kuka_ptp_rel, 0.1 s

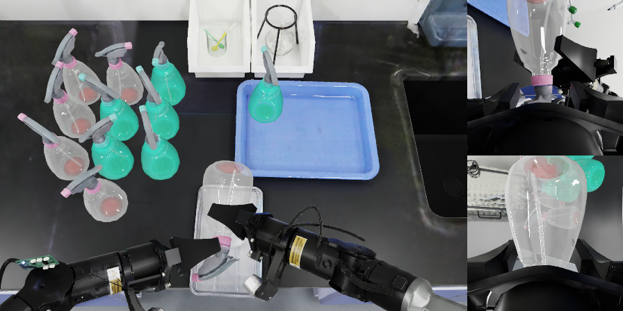R joints 52 70 -30 -34 -20 -68, 193 15 229, 44 84 -32, -2 -35 -94, 65. L joints -35 50 -23 89 -33 25, 140 46 243, 32 -90 -31, -10 -36 93, 64. Camera 5 5 860, 44 -1 -90, 0 -100 1

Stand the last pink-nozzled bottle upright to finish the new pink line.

R: GRIP(24.9)
L: PTP_REL {A1 -1.74, A2 1.99, A3 -0.72, A4 -1.69, A5 1.90, A6 1.22}
L: GRIP(64.1)
